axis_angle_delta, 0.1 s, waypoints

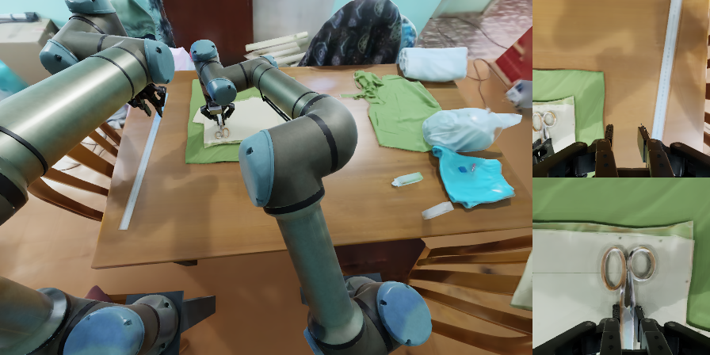R 702 116 30, 0 0 -100, -9 100 0, 18. L 607 304 200, 0 0 -100, -1 100 0, 31. Camera 73 0 757, 44 -7 -90, -8 -100 3

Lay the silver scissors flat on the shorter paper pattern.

right position: 0.0 0.0 0.0; rotation: 0.66 -0.67 0.34 0.2; gripper: 0.0
left position: 0.0 0.0 0.0; rotation: -0.17 0.86 -0.48 0.3
